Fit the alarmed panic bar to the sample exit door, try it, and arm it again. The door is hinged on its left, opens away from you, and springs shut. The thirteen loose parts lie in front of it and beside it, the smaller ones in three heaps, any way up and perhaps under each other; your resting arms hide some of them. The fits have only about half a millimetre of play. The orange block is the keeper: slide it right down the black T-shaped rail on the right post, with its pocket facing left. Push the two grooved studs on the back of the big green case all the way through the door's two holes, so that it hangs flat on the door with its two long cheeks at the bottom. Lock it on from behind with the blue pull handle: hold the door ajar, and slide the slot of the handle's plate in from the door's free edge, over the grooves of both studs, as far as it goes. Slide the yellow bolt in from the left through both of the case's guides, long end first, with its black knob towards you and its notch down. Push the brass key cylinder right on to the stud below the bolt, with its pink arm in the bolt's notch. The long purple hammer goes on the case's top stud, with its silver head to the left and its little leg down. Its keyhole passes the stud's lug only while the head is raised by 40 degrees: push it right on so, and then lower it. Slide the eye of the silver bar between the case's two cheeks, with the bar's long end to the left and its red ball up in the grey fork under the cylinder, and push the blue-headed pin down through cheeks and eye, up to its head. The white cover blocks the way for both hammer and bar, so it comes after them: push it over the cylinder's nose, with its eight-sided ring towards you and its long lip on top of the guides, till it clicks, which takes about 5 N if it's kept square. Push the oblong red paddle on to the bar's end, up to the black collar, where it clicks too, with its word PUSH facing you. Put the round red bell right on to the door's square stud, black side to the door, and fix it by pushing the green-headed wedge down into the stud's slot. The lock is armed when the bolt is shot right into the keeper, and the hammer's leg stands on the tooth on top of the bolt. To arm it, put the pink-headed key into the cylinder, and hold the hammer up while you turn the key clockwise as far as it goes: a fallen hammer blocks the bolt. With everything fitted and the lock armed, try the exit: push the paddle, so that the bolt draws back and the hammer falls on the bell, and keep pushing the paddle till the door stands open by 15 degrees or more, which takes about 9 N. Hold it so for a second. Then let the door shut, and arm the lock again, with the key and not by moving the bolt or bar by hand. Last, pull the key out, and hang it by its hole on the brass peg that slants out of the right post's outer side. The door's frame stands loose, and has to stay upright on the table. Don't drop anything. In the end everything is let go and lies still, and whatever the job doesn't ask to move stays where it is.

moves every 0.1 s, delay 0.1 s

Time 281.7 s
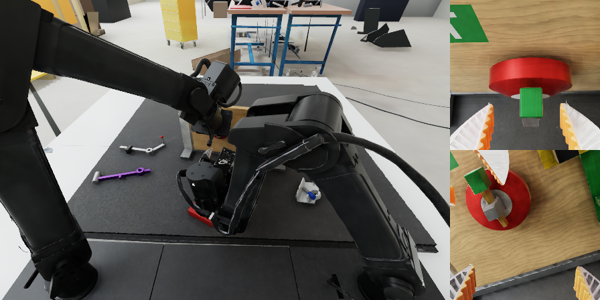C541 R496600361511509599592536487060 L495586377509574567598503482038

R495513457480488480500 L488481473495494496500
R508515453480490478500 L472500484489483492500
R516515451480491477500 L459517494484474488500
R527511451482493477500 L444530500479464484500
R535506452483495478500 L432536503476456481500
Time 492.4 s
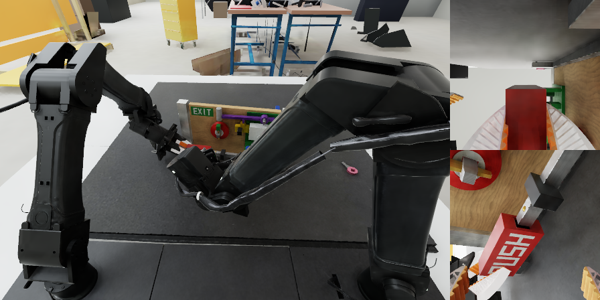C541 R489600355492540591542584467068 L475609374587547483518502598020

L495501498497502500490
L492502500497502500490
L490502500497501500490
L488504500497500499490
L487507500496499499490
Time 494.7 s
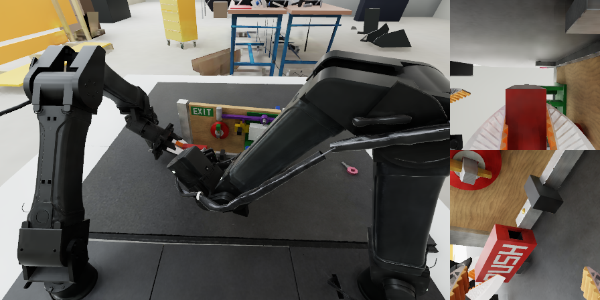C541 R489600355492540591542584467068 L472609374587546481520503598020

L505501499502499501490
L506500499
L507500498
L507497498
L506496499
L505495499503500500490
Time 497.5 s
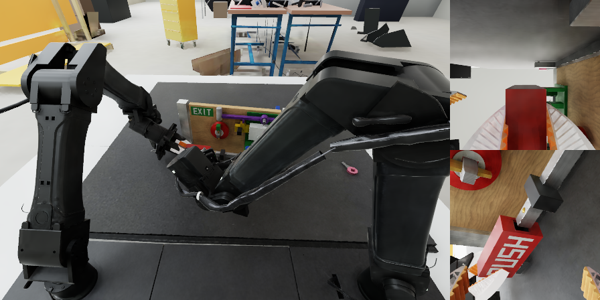C541 R489600355492540591542584467068 L474609374586547482519502598020

L510498498
L511497498
L512496496
L511496496
L511496496501503498490
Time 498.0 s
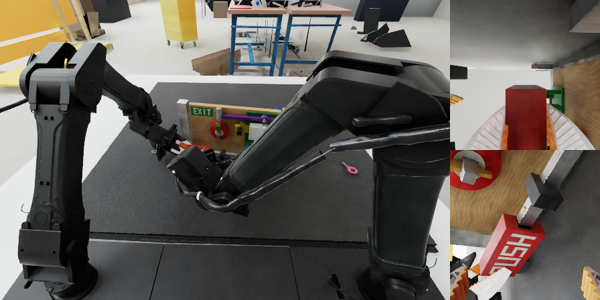C541 R489600355492540591542584467068 L475609374586548484517503599020

L511496496501503498490
L511497496501503498490
L511497496501503498490
L510497496501503498490
L510497496500503498490
L510497496500503498490
L510497496500503498490
L510496496500503498490
L510497496500503498490
L510497496500503498490
L510497496500503498490
L508497496500503498490
L507497496500503498490
L505497496500503499490
L503498496500503499490
L501498497500503499490
L499499497499503499490
L497500498499503499490
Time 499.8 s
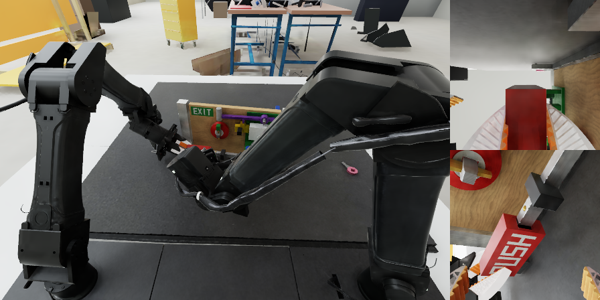C541 R489600355492540591542584467068 L475609374586548484518501598020

L495501499498502499490
L493502499497501499490
L491503500496501499490
L489503500496500499490
L488503501496500500490
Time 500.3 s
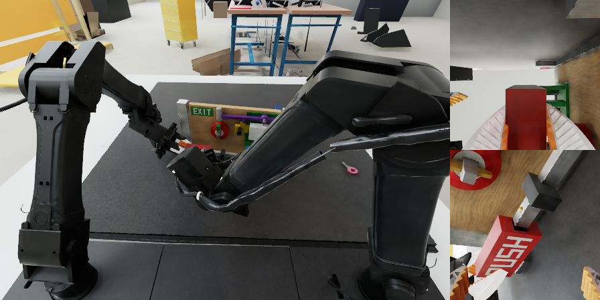C541 R489600355492540591542584467068 L475608374586548483521499598020

L487504502496499500490
L487505504496498500490
L488507503496498500490
L489508502496498500490
L489508502496498500490
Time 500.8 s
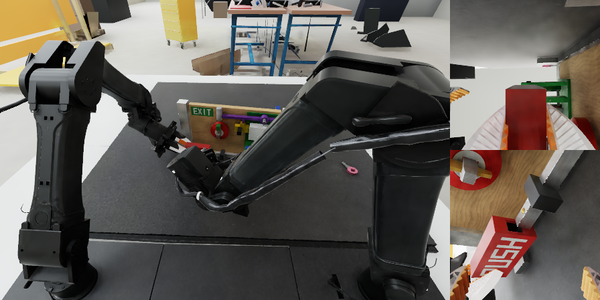C541 R489600355492540591542584467068 L474607374586547482522498598020

L489508502496498500490
L490508502496498500490
L490508502496498500490
L492505502
L496502501
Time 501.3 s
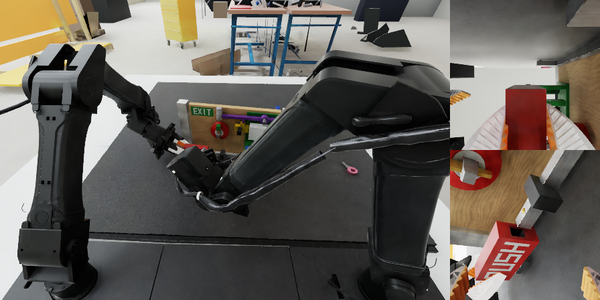C541 R489600355492540591542584467068 L472608374587547481520501598020

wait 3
L502500501
L504500501
L505499501501500501490
L506499500
L506499500
L507499499
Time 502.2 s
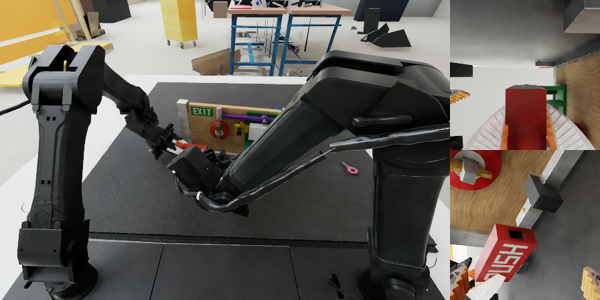C541 R489600355492540591542584467068 L472609374587546481520503598020

L507499499
L506499499
L504498498
L503498499
L503497499
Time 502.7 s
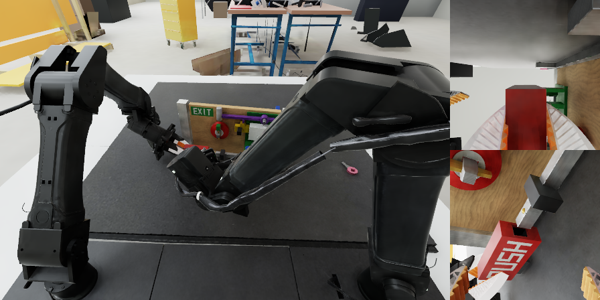C541 R489600355492540591542584467068 L473609374586547481520503598020

L503497500
L503497500
L503495500
L502494502
L501493502
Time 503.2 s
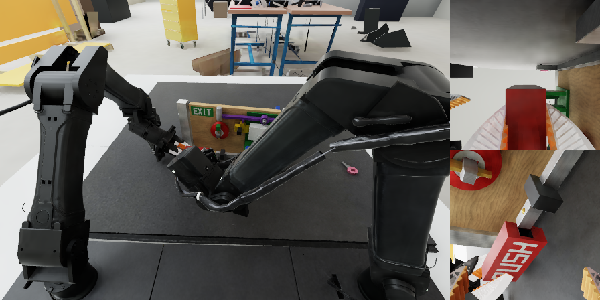C541 R489600355492540591542584467068 L474609373586547481519503598020

L500496502
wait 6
L500501500
L501502500
L502501500
L503501500
L504501500
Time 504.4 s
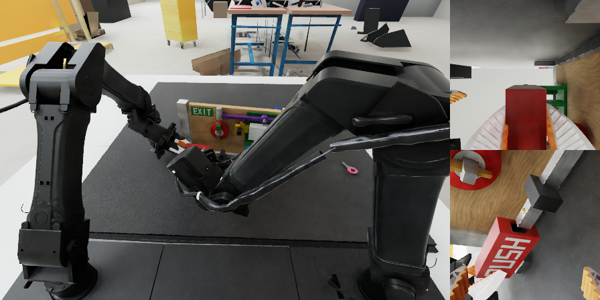C541 R489600355492540591542584467068 L474608374586547483519501598020

L505501500
L505501500
L506500500
L509499500
L510498499501500499490
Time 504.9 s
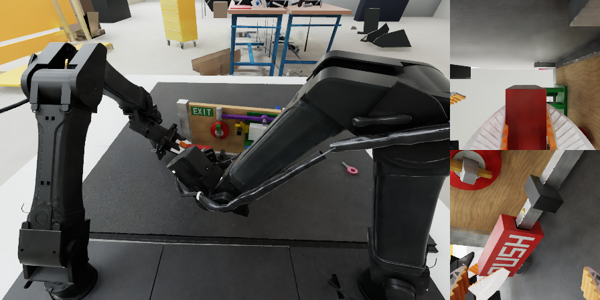C541 R489600355492540591542584467068 L475609374586547482519502598020

L508497498
L506496498500500499490
L504496500
L503497500
L502497500
